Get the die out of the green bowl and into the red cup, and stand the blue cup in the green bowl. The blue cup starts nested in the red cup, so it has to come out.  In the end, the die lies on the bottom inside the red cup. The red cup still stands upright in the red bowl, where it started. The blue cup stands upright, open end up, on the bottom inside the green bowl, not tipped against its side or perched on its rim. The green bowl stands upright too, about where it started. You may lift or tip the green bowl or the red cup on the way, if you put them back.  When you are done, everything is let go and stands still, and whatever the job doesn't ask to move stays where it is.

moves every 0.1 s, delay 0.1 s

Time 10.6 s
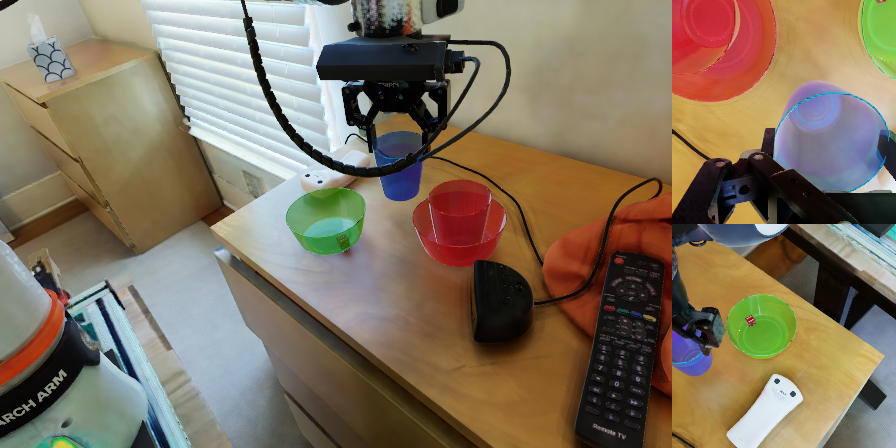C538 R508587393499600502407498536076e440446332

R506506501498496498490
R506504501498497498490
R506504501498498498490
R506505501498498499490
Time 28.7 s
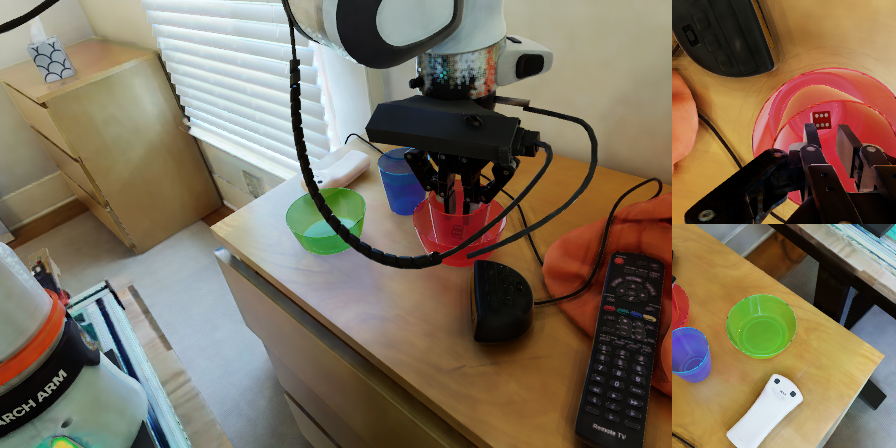C538 R523596365500600500417500555021e448449329

R501502500
hold
hold
hold
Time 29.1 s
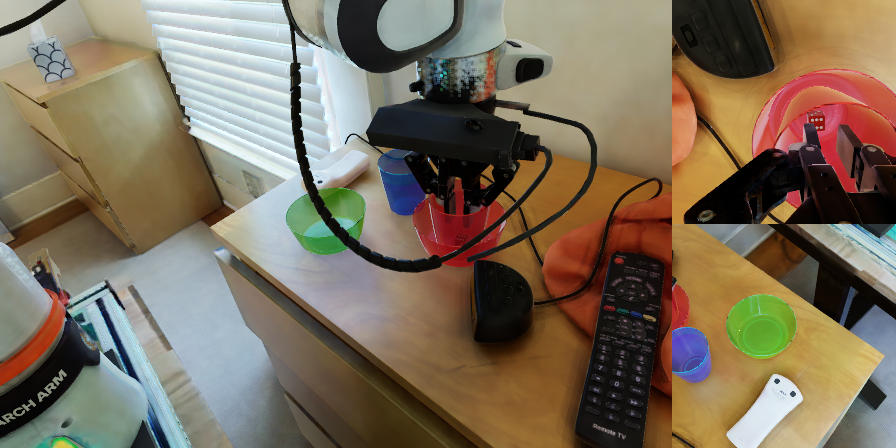C538 R523597365500600500417500555021e448449329

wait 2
R499486499
R498471499
R498459499500502500509
R495451498499504501509
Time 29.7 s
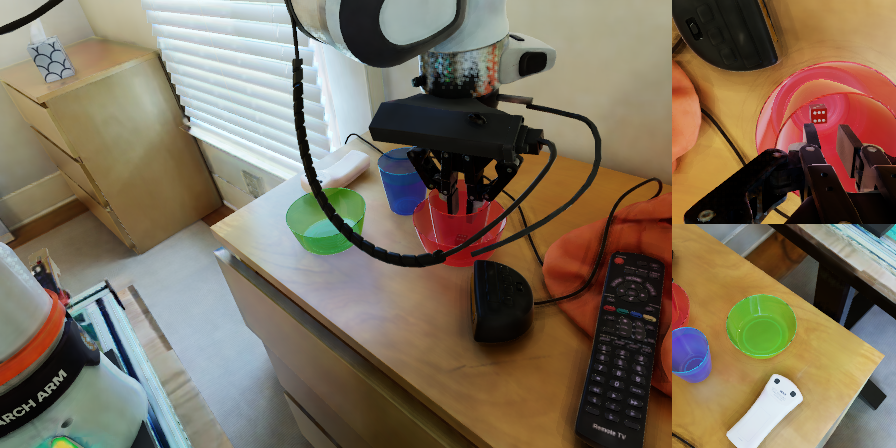C538 R524594366501600501417500555022e447448328

R489451506499507501521
R484455515498510501514
R477469526498512501534
R472483535497512501523
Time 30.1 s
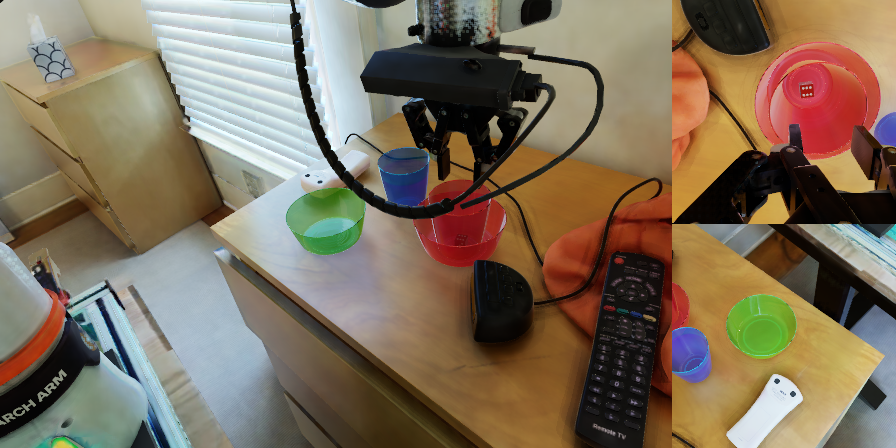C538 R524582369501600503420499560044e441445325

R470493538497512501522
R476498528496509501513
R479501526496509501524
R482502523496509501520
